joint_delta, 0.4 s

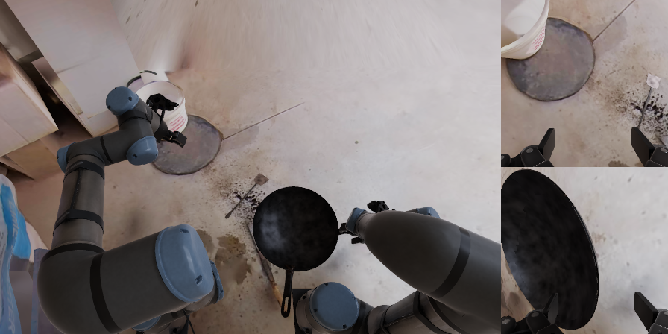R joints -120 -97 -144 -43 125 -23, 258 -374 119, 12 59 -80, -16 -78 -60, 87. L joints -68 -81 -114 -60 76 36, 515 247 363, 32 -13 -94, -27 -96 4, 88. Camera -116 -47 1144, 56 2 -83, 0 -100 -2

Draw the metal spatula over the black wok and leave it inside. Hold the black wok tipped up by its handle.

L344321480661549460500
